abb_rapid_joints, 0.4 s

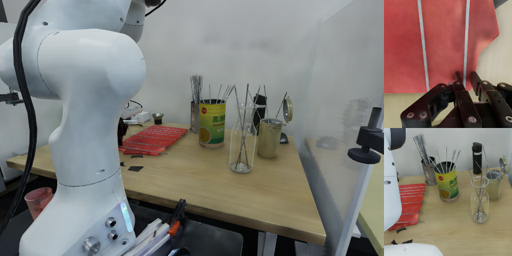R joints 9 35 30 -126 -34 152 -32, 400 368 26, 0 0 -100, -99 -11 0, 21. Camera -218 -335 386, 85 43 -31, 45 -89 0
MoveAbsJ [9.2,34.5,30.2,-125.6,-33.7,152.5,-32.2], vmax, fine, tool0;
g_MoveTo 20.8;

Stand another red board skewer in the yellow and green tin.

MoveAbsJ [9.8,35.2,29.6,-125.2,-34.1,152.8,-31.7], vmax, fine, tool0;
g_MoveTo 18.2;
